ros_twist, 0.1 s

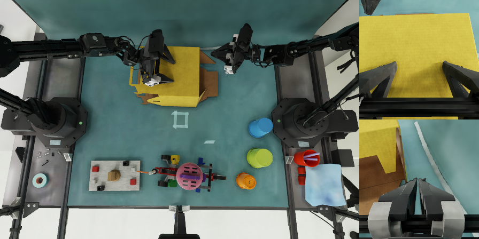R 277 -143 69, 27 86 -42, 95 -30 -1, 0. L 169 33 137, -5 -75 -66, -100 6 0, 66. Camera -152 -1 784, 21 0 -98, 0 -100 0

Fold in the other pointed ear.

right_twist: {linear: {x: -0.006, y: 0.024, z: -0.056}, angular: {x: 0.00, y: 0.00, z: 0.00}}
right_gripper: {position: 0.000}
left_twist: {linear: {x: 0.000, y: 0.000, z: 0.000}, angular: {x: 0.00, y: 0.00, z: 0.00}}
left_gripper: {position: 0.066}
